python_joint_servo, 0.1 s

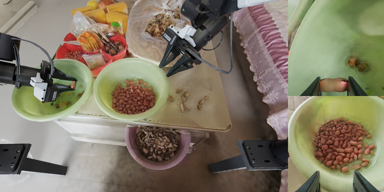R joints 34 110 79 -52 -53 -83, 231 -98 116, -40 70 -59, 86 51 3, 38. L joints -22 77 23 3 38 96, 223 216 53, 23 -76 -60, -64 35 -68, 31. Camera -68 -20 437, 53 -2 -85, -2 -100 1
right.servo_j([0.600, 1.922, 1.376, -0.903, -0.931, -1.452])
right.gripper.move(0.038)
left.servo_j([-0.390, 1.349, 0.402, 0.061, 0.671, 1.681])
left.gripper.move(0.031)

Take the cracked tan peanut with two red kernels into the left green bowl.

right.servo_j([0.574, 1.907, 1.299, -0.977, -0.869, -1.583])
left.servo_j([-0.406, 1.347, 0.441, -0.091, 0.617, 1.702])
left.gripper.move(0.028)
